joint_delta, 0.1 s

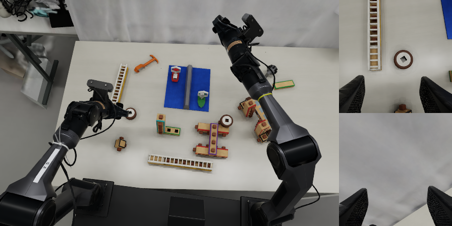R joints 24 112 -98 -47 14 96, 566 -99 340, 93 20 -30, -7 -72 -69, 67. L joints -7 70 -43 0 39 -1, 289 266 190, 50 -5 -87, -11 -99 0, 62. Camera -38 35 950, 39 3 -92, 11 -99 2

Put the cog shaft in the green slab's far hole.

R464506534481461513501 L500500500500500500501
